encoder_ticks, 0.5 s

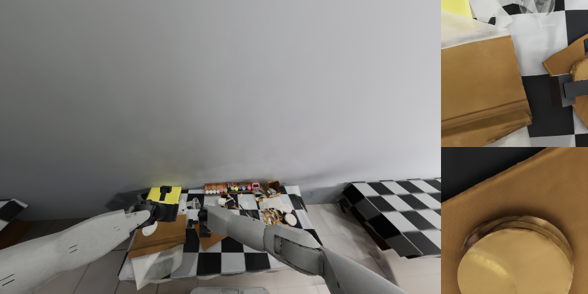R joints -36 -6 83 62 12 -49 46, 433 159 59, 0 10 -100, 100 8 0, 89. L joints 16 80 -47 -131 109 29 -53, 409 304 364, 42 -2 -91, -7 -100 -1, 77. Torso joints -378. Base. Camera 156 60 973, 77 0 -64, 0 -100 0
1639,1978,2987,2758,2187,1494,2577,89,2225,2959,1508,561,3287,2376,1450,77,-378,0,0,2048

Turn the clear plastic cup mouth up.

1683,1875,2896,2901,2138,1592,2562,90,2245,2908,1504,616,3239,2487,1489,78,-378,0,0,2049
